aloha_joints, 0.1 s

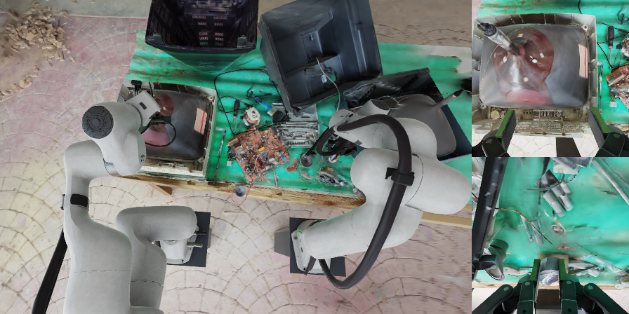R joints 16 6 -32 -145 10 133 -11, 372 -400 85, -25 14 -96, -20 -98 -9, 26. L joints 5 -63 5 -160 1 127 10, 350 358 410, 49 2 -87, 0 -100 -2, 91. Camera -30 52 1172, 32 1 -95, 6 -100 1
[0.095, -1.099, 0.089, -2.801, 0.024, 2.215, 0.179, 1.00, 0.288, 0.112, -0.559, -2.524, 0.175, 2.327, -0.195, 0.29]

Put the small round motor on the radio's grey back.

[0.095, -1.099, 0.089, -2.801, 0.024, 2.215, 0.179, 1.00, 0.300, 0.123, -0.565, -2.501, 0.141, 2.297, -0.156, 0.00]
